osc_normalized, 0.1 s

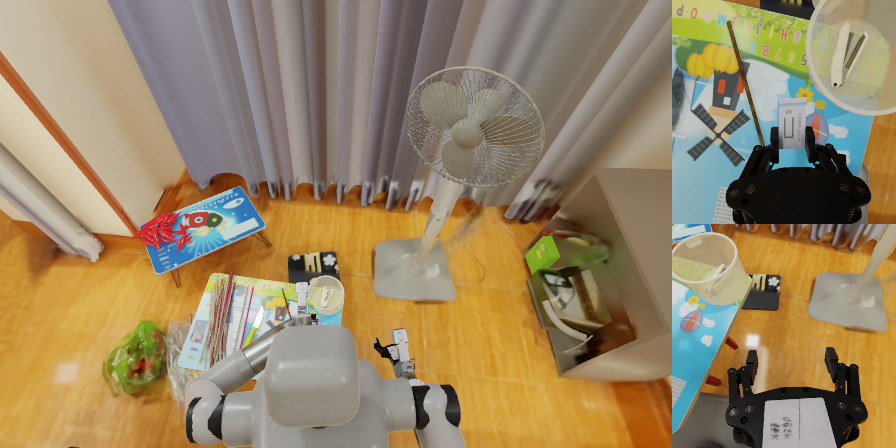R 264 -227 186, 81 13 -57, 16 -99 1, 70. L 388 65 112, 48 3 -88, 4 -100 -1, 26. Camera -103 -13 1482, 55 -4 -84, -5 -100 1

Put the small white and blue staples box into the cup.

[0.000, 0.000, 0.000, 0.000, 0.000, 0.000, -1.00, 0.076, -0.049, 0.049, -0.002, 0.014, -0.038, 0.58]
